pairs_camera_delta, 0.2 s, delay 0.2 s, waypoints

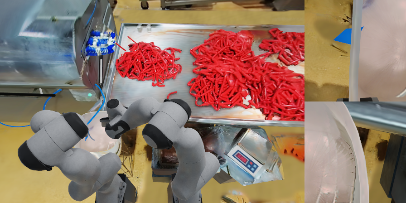R -228 162 1226, -5 54 84, 98 -11 13, 4. L -496 247 1180, 12 60 79, 98 -19 -1, 4. Camera 1242, -2 -52 -85

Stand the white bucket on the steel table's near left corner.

R: position x=+10 y=-60 z=-96 rotation rx=+0.3 ry=-0.3 rz=+0.6 grip=-4 | L: position x=+9 y=-51 z=-99 rotation rx=+1.3 ry=-1.8 rz=-0.5 grip=-4
